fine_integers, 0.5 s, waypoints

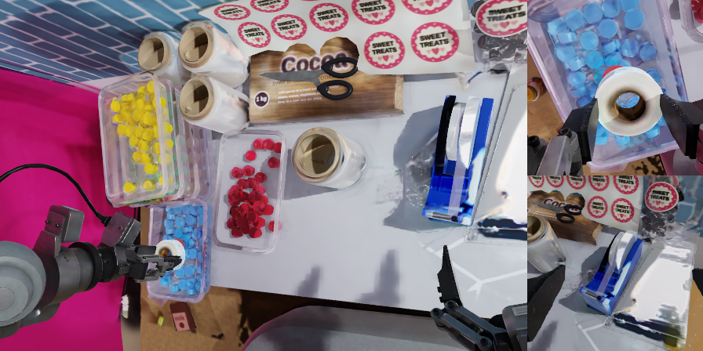R 275 -204 243, 75 23 -61, 28 -96 -3, 100. L 205 313 75, 0 0 -100, -25 -97 0, 47. Camera 292 -192 701, 8 45 -89, 3 -89 -45
27502,-20428,24330,-26739,-3583,-13001,10034,20530,31309,7480,31152,-4033,12,4738

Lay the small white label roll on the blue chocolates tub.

27492,-20451,24313,-26755,-3592,-12990,10002,20386,32060,5987,31159,-4063,-17,4129
